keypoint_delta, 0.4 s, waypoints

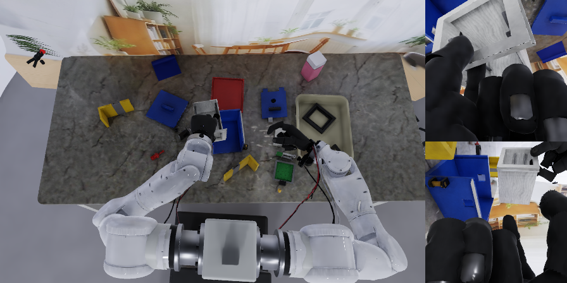R 212 1080 403, -96 -28 -2, 20 -60 -78, 40, tips -18 -117 215, -6 -162 204, -25 -123 111, 3 -113 108, 6 -116 93. L -3 1051 412, 51 86 8, -17 1 99, 6, tips 25 147 191, 31 155 179, -4 137 98, 19 125 96, 23 129 78. Camera 1277, 0 94 34, 100 0 0

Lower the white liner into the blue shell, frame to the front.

R440538529512448490530452506t500500500 L571510498500499496494502509t500500500i500500500
